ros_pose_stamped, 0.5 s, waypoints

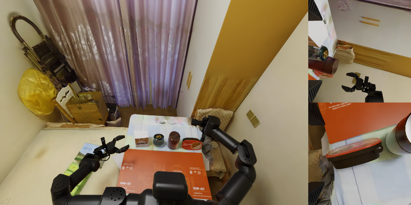R 541 -337 202, -2 -1 -100, 96 -27 -2, 108. L 437 292 269, 54 -84 -5, -81 -54 24, 108. Camera -58 56 1237, 70 4 -72, 6 -100 0
right_pose: {position: {x: 0.5413, y: -0.3365, z: 0.2019}, orientation: {x: -0.795, y: -0.606, z: 0.011, w: 0.002}}
right_gripper: {position: 0.1078}
left_pose: {position: {x: 0.4368, y: 0.2920, z: 0.2692}, orientation: {x: 0.675, y: -0.266, z: 0.559, w: 0.400}}
left_gripper: {position: 0.1078}

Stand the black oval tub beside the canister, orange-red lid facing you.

right_pose: {position: {x: 0.5197, y: -0.3684, z: 0.2679}, orientation: {x: -0.857, y: -0.500, z: -0.126, w: 0.014}}
left_pose: {position: {x: 0.4366, y: 0.2919, z: 0.2690}, orientation: {x: 0.675, y: -0.265, z: 0.560, w: 0.400}}
left_gripper: {position: 0.1074}
